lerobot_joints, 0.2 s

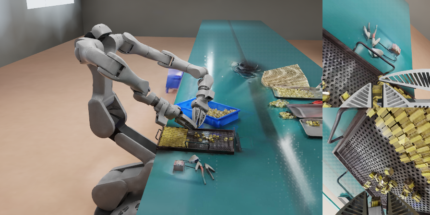R joints 12 -47 -132 -133 -105 25 55, 547 -39 92, 76 29 -58, -63 51 -58, 29. L joints 29 44 65 -73 -68 41 -49, 562 -14 98, 6 -87 -48, -72 -37 58, 14. Camera 949 -1673 815, -32 88 -34, 94 34 0
{"right_j1.pos": 12.0, "right_j2.pos": -46.6, "right_j3.pos": -131.5, "right_j4.pos": -133.4, "right_j5.pos": -104.9, "right_j6.pos": 25.0, "right_j7.pos": 55.0, "right_grip.pos": 24, "left_j1.pos": 28.6, "left_j2.pos": 43.7, "left_j3.pos": 65.4, "left_j4.pos": -72.9, "left_j5.pos": -68.2, "left_j6.pos": 41.5, "left_j7.pos": -48.8, "left_grip.pos": 12}

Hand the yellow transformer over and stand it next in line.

{"right_j1.pos": 12.6, "right_j2.pos": -47.3, "right_j3.pos": -131.7, "right_j4.pos": -134.7, "right_j5.pos": -104.6, "right_j6.pos": 25.4, "right_j7.pos": 55.5, "right_grip.pos": 25, "left_j1.pos": 28.4, "left_j2.pos": 44.0, "left_j3.pos": 65.4, "left_j4.pos": -73.0, "left_j5.pos": -68.0, "left_j6.pos": 41.5, "left_j7.pos": -49.1, "left_grip.pos": 7}
